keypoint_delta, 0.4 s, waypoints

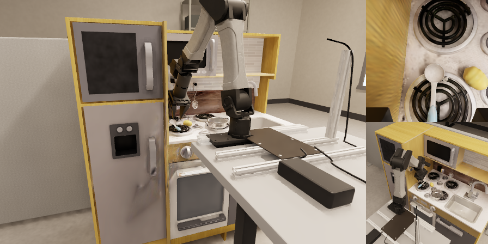R -25 251 932, -25 88 41, 92 9 37, 31. Camera 328, 0 28 96, 100 0 0

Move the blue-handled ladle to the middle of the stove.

R502511493512507496504505492
